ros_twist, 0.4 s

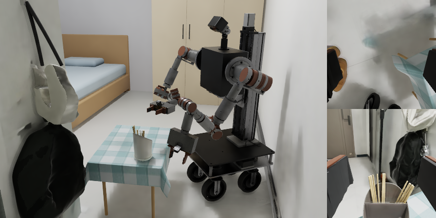R 469 60 289, 82 56 4, 56 -83 2, 60. L 460 444 160, 24 0 -97, 60 -78 15, 72. Camera 988 1678 923, -32 -88 -34, -94 34 0

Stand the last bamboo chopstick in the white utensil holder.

finished: true
